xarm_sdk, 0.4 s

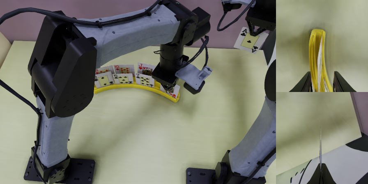R 360 -282 221, 5 -12 -99, 90 -43 10, 1. L 267 -74 88, -5 -6 -100, -89 46 2, 27. Camera -39 -24 611, 46 7 -89, 8 -100 -4
right.set_servo_cartesian([360.2, -281.7, 220.6, 174.5, 4.8, 63.7])
right.set_gripper_position(6)
left.set_servo_cartesian([267.2, -73.9, 87.7, 179.1, -4.5, -117.5])
left.set_gripper_position(235)

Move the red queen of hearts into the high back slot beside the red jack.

right.set_servo_cartesian([360.2, -281.7, 220.7, 174.5, 4.7, 63.6])
right.set_gripper_position(0)
left.set_gripper_position(3)
